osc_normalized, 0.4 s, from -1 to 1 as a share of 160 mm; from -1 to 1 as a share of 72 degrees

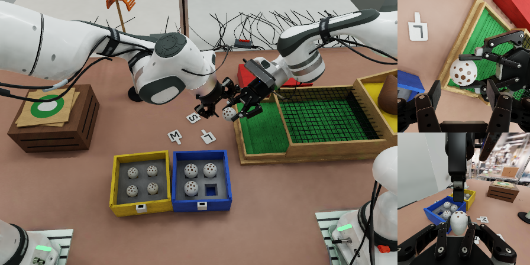R 386 -138 191, -45 79 -41, 87 49 0, 49. L 370 -111 244, 24 -43 -87, 43 -76 50, 63. Camera -195 7 869, 60 -4 -80, -7 -100 0

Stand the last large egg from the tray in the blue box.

[-0.002, -0.005, 0.003, -0.001, -0.001, 0.001, -0.09, 0.035, -0.061, -0.134, -0.014, -0.013, 0.001, -0.43]
